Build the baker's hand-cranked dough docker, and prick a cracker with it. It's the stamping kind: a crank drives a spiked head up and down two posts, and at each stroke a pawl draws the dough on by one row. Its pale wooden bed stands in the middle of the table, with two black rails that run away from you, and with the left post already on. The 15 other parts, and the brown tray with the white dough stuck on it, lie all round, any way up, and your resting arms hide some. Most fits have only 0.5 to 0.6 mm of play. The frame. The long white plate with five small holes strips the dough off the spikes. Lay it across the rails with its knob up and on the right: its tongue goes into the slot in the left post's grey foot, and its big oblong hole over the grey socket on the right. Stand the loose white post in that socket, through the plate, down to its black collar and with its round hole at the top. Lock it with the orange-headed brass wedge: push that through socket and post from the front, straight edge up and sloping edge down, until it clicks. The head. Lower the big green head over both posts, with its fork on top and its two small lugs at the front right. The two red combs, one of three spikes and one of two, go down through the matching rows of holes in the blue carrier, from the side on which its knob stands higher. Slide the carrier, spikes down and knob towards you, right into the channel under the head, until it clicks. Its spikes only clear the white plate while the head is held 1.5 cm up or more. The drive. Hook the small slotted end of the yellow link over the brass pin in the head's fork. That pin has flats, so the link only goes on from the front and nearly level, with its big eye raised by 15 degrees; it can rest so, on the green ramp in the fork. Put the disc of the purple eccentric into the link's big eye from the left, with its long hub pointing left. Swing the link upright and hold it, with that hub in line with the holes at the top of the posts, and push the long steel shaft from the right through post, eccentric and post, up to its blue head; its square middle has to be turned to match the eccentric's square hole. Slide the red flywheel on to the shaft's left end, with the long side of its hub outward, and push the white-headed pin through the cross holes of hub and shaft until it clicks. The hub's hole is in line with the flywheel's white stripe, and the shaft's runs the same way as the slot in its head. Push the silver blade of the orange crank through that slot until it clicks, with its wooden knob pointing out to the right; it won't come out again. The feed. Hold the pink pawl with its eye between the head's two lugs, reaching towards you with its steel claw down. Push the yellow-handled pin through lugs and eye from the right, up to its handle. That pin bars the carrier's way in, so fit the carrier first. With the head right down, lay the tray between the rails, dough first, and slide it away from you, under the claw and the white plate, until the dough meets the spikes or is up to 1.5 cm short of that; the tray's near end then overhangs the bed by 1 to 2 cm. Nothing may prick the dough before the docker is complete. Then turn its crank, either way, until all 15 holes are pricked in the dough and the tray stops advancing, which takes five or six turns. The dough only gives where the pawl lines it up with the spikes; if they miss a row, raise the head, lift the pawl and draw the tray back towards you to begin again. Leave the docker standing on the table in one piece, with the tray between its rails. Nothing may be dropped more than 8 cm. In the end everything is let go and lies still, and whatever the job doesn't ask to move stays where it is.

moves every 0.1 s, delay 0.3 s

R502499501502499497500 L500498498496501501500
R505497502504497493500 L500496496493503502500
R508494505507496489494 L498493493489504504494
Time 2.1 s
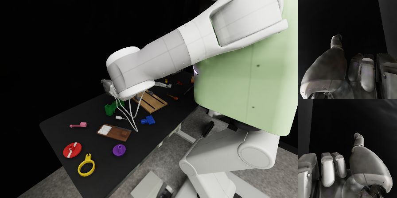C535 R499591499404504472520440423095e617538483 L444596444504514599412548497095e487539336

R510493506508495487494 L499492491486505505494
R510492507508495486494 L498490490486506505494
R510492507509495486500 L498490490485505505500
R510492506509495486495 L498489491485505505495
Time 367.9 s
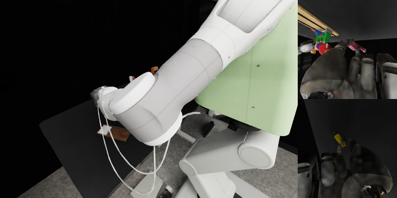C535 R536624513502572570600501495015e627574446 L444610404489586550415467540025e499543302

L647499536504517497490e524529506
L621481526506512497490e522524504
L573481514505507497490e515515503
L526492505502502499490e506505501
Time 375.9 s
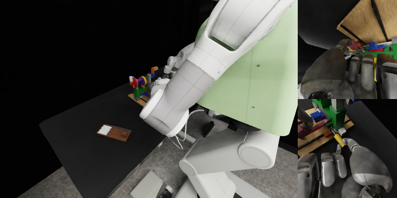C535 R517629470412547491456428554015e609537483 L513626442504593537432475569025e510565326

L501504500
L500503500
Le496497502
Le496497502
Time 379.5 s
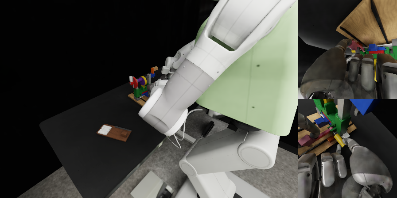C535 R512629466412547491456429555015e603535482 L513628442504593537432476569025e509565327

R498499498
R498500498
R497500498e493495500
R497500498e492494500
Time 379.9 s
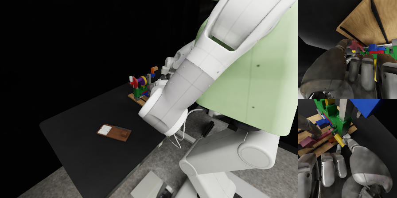C535 R511629465412546491457428555015e603535482 L513628442504593537432476569025e509565327

R497499498
R497499498
R497500498
R497500497
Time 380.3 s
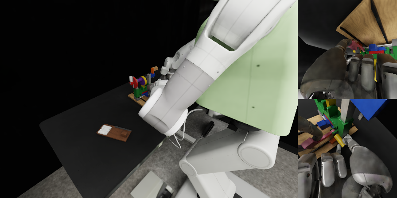C535 R510629464412546491457429555015e601534482 L513628442504593537432476569025e509565327

R497499498
R497499498
R498499497
R500500500
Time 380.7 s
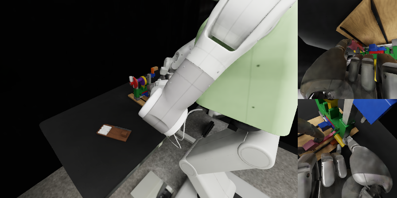C535 R509629463412546491457429555015e600534481 L513628442504593537432476569025e509565327

hold
hold
hold
hold
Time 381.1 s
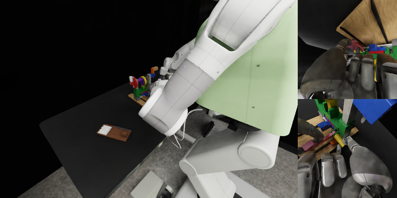C535 R509629463412547492457428555015e600534481 L513628442504593537432476569025e509565327

R500499499500500500514
R500498498500500500511
R500497498500500500516
R501497500501500500510
R504496501501500499505
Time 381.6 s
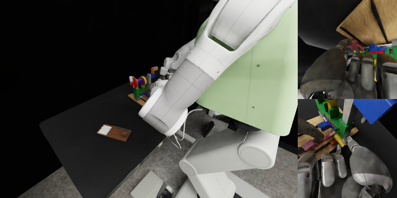C535 R509629463412546491457428555017e600534481 L513628442504593537432476569025e509565327

R507494501
R509492502
R511491503e507487506
R514486505e511483508
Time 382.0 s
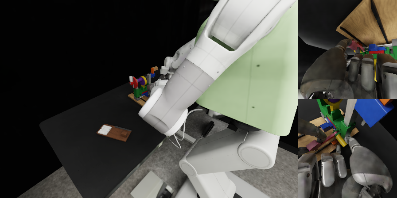C535 R510627462412547491456428555029e601533482 L513628442504593537432476569025e509565327

R514480506501500502500
R520474514503499505500
R524467522506498507500
R525465526507498508500
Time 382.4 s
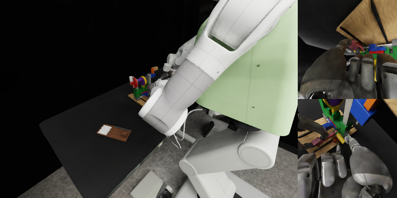C535 R515621463412546491457428555029e606528485 L513628442504593537432476569025e509565327

R524465526507498509500
R520473521505498507500
R515479516504499505500
R508489508502500503500
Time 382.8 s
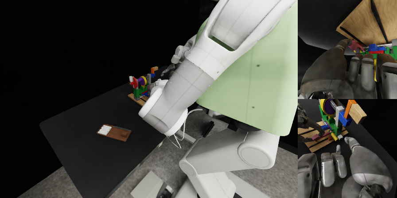C535 R525607471407537491463420547029e621520488 L513628442504593537432476569025e509565327

R502498503
hold
hold
hold
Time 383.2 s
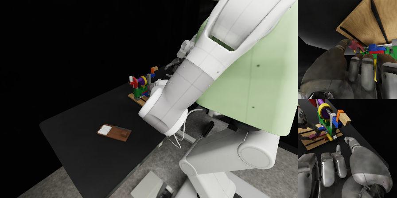C535 R530600476405531491468415543029e632516488 L513628442504593537432476569025e509565327

L500501500502500501490
L500503500503500502490
L500503499503500503490
L500502499503500502490
L500503500503500502490
L500504500503500503490
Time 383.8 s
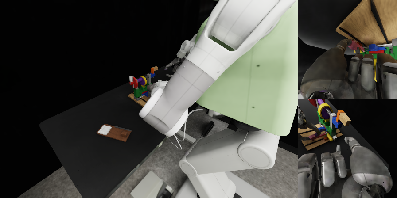C535 R530600476405531491468415543029e632516488 L513628442502592540432472568025e510565326

L500503500503500503490e497498502
Le495497502
hold
hold
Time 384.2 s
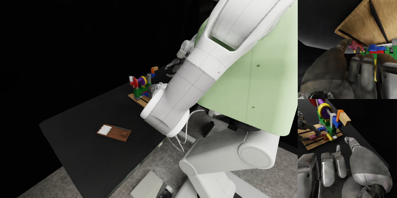C535 R530600476405531491468415543029e632516488 L513629442499590544434467567025e510565326

hold
hold
hold
L500500499500500500514
L500500499500500500510
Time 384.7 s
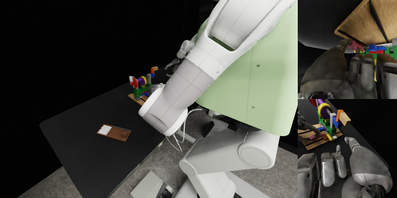C535 R530600476405531491468415543029e632516488 L513630442498590544434466567025e509565327

L499500498500500500516
L499500498500500500510
L500496497500500500505
L500492496
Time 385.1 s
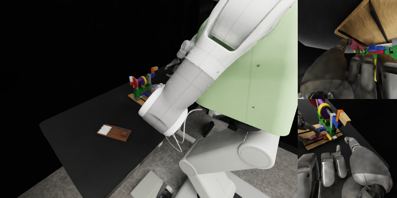C535 R530600476405531491468415543029e632516488 L513630441498590545434466567031e509564326

L499489495
L500486494
L499483493
L499481492
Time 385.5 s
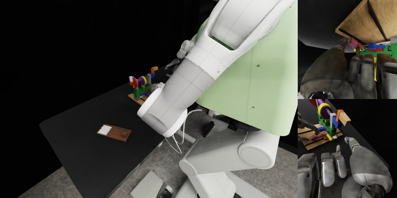C535 R530600476405531491468415543029e632516488 L513627440498589545434465567038e508563325

L493478484498499496500
L487475477497498492500
L484475474497498491500
L484476473496499491500
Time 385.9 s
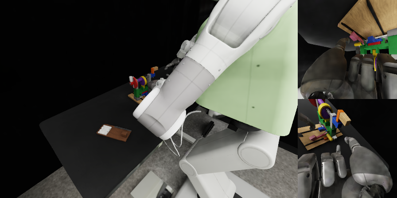C535 R530600476405531491468415543029e632516488 L513619437500590544433467567038e506560319

L486481477496499493500
L489486483498499495500
L495493491499499497500e502496490
L499499497e504502496
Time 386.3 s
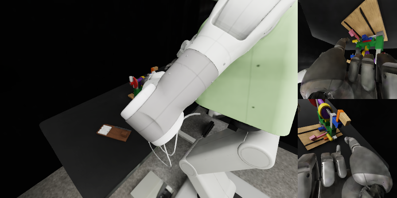C535 R530600476405531491468415543029e632516488 L507608426511591540428479566038e501551309

L502501499
hold
hold
L499506495499500498500e500498497
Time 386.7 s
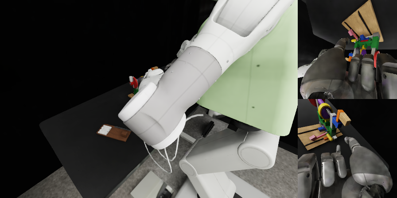C535 R530600476405531491468415543029e632516488 L504605423514591539426483565038e501549305

L493520479498498493500e500492489
L483534459498494487500e501483478
L471540440498490485500e501475472
L460538426499486487500e502469470
L450530416500483491500e502465472
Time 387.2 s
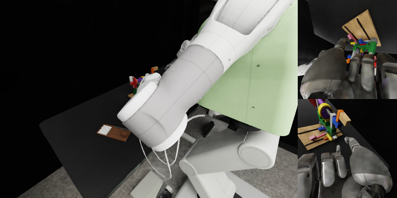C535 R530600476405531491468415543029e632516488 L502611417520590539423490564038e501546302

L443519413500482497500e502464476
L444508418500484503500e502467481
L455500434500488505500e501473487
L473497459499493504500e500483493
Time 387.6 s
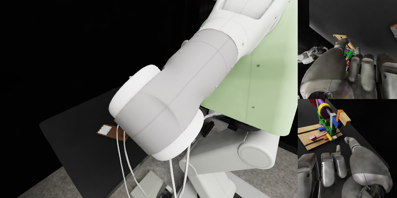C535 R530600476405531491468415543029e632516488 L483625384526586545411504545038e502533290

L490498485e500493498
L498500497
hold
hold
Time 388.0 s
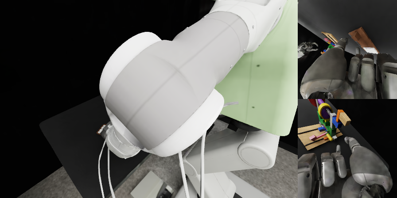C535 R530600476405531491468415543029e632516488 L468626361515587547405499530038e502523285

hold
L500505503
L501510505
L502511505501500500500
L501511505
L501512505
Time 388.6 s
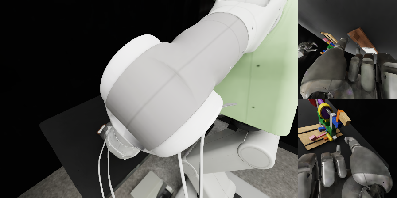C535 R530600476405531491468415543029e632516488 L467627361514587548405499530038e503525286

L502513505
L502509504
L501506503
L501506502
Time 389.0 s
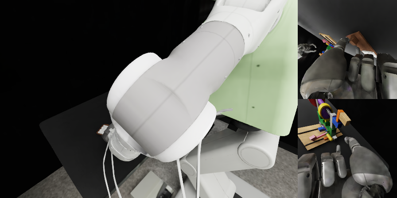C535 R530600476405531491468415543029e632516488 L467632363514587548405499530038e503530287

L501505502
L501503501
L501502502500500500491
L500501502500500500491
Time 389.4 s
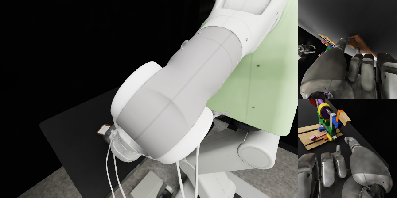C535 R530600476405531491468415543029e632516488 L468635364514586548405499530038e503533288

L500500502500500500487
L500500503500500500490
L500500502500500500477
L501500500500500500480
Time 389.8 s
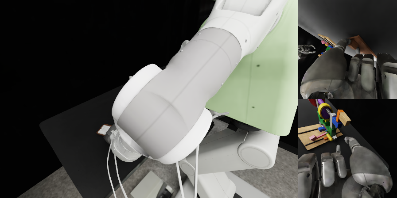C535 R530600476405531491468415543029e632516488 L468636365514586548405499530028e503534289

L501500500500500500480
L500501500500500500480
hold
hold
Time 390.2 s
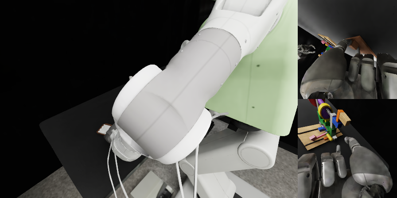C535 R530600476405531491468415543029e632516488 L468636366514586549405498530024e503534289

hold
L500493500
L500486500
L499477499
L499471499
L498476498
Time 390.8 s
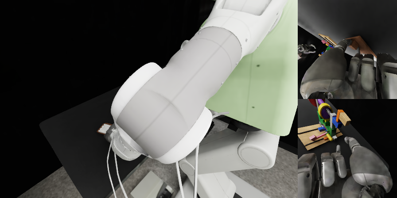C535 R530600476405531491468415543029e632516488 L468634366514586549405499530024e503532288

L499483499
L500491500
L499497500
L499500500
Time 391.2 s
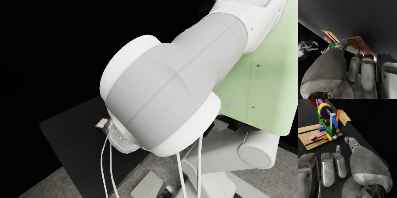C535 R530600476405531491468415543029e632516488 L468623366514586549405499530024e502524286

hold
hold
hold
L510501503500502500490e500501500
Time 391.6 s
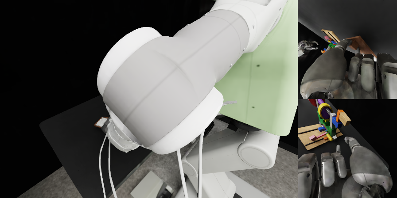C535 R530600476405531491468415543029e632516488 L468622366514586548405499530024e502522285

L536503512501507502490e501503500
L564503520503513503490e502506500
L581496526507515502490e503508500
L583486526510513501490e504508500
L570480522510511501490e503507499
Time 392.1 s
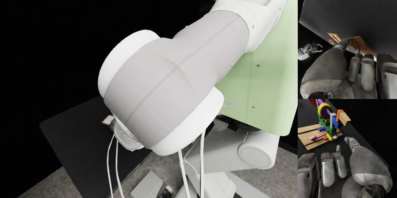C535 R530600476405531491468415543029e632516488 L479623370516586548408496538024e502523285

L543485513507506500490e502504500
L516494504503502499490e501502500
L502499501
hold
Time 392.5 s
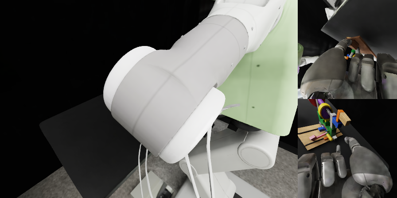C535 R530600476405531491468415543029e632516488 L511617380524580556416488553024e504526285

hold
hold
L504503503e501504501
L513508512497503499490e502513504
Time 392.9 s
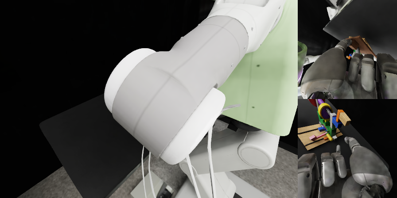C535 R530600476405531491468415543029e632516488 L513616380525579557417488554024e504527285

L524514522495506498490e503524508
L531517529494508498490e505532513
L533517533493509499490e507535516
L531513534493508501490e508535518
L527509531494507502490e509531518
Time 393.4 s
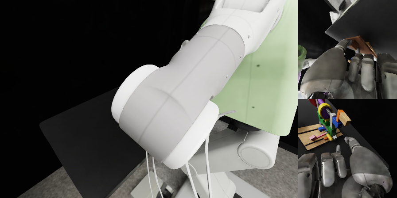C535 R530600476405531491468415543029e632516488 L521621387530581550420492560024e505534288

L520506525495505502490e508524516
L511503516497503502490e505515510
L504500507e502505504
hold
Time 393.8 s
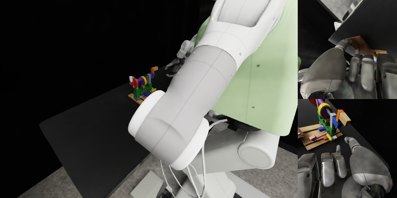C535 R530600476405531491468415543029e632516488 L533626400534587537428498569024e508547294

hold
hold
hold
L499501500
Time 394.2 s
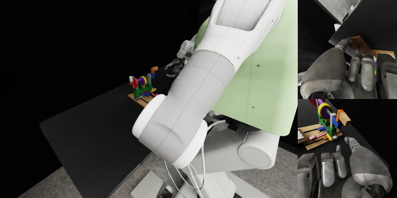C535 R530600476405531491468415543029e632516488 L535627403533588535429498571024e509550297

L499503501500500499490
L500503502501501498490
L499502502
L498502501
L499502501500501499490
L499502502
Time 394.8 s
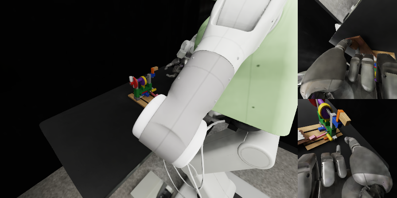C535 R530600476405531491468415543029e632516488 L535628403535587535430499571024e509551297

L499502502500500499490
L499503501500500498490
L499503501
hold
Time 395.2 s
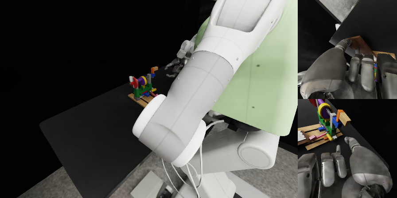C535 R530600476405531491468415543029e632516488 L534629404536586535431500572024e509551298

hold
hold
hold
L499499501
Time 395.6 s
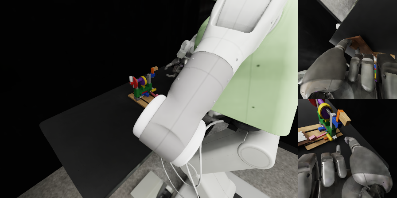C535 R530600476405531491468415543029e632516488 L534629404537586535431501572024e509552298

hold
hold
L500500500501501500490
hold
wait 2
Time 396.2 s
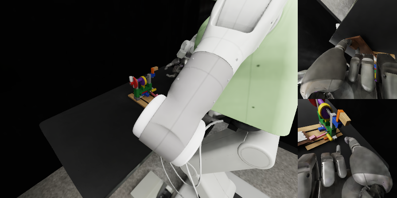C535 R530600476405531491468415543029e632516488 L534629404537586535431500572024e509552298

hold
L500501500
L500503500
L500503501
L500503501
L500502501
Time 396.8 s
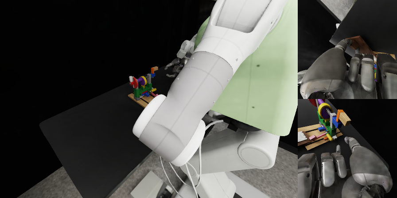C535 R530600476405531491468415543029e632516488 L534630404537586536431500572023e509552298

L500502501
L500503500
L500503500
L500503501
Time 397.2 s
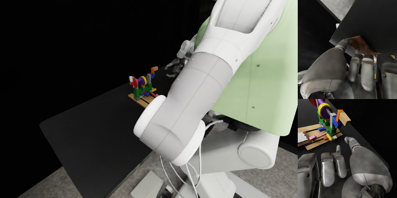C535 R530600476405531491468415543029e632516488 L534631404537586536431500572023e509552299

L501502501
hold
hold
hold
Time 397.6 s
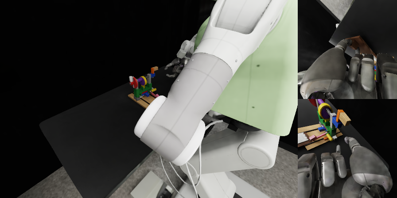C535 R530600476405531491468415543029e632516488 L533632405537586536431500572023e510553299

hold
L498500503
L495500506
L496500504
L497500504
L495500506
L494499507
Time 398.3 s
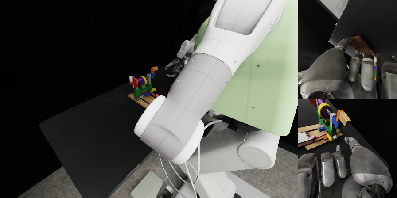C535 R530600476405531491468415543029e632516488 L532632406537586536431500572023e509554300

L494499507
L496500504
L496500504
L495500506
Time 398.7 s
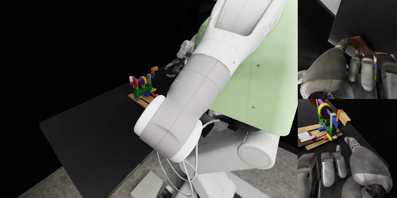C535 R530600476405531491468415543029e632516488 L530632408537586536431500573023e509554302

L494500507
L494499507
L494499507
L494500507
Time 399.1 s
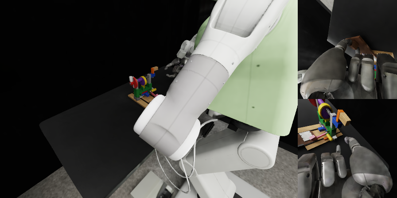C535 R530600476405531491468415543029e632516488 L528632411537586536431500573023e509555303

L494500507
L494500507
L494499507
L494499507
